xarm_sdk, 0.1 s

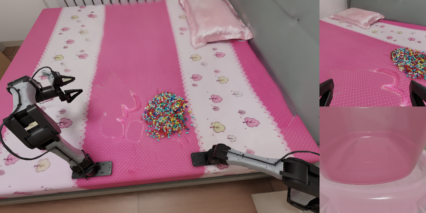R -340 -836 112, -54 -84 3, -84 54 -2, 84. L 353 340 337, 52 -82 -24, -85 -53 0, 97. Camera -183 -38 919, 53 -3 -85, -9 -100 -2
right.set_servo_cartesian([-340.3, -836.2, 112.1, -39.2, -88.1, 96.5])
right.set_gripper_position(731)
left.set_servo_cartesian([352.8, 340.2, 336.9, -179.0, -76.3, -58.9])
left.set_gripper_position(840)

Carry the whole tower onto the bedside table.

right.set_servo_cartesian([-340.3, -833.5, 74.2, -137.9, -88.4, 195.3])
right.set_gripper_position(691)
left.set_servo_cartesian([352.9, 340.3, 336.8, -178.6, -76.3, -59.3])
left.set_gripper_position(850)
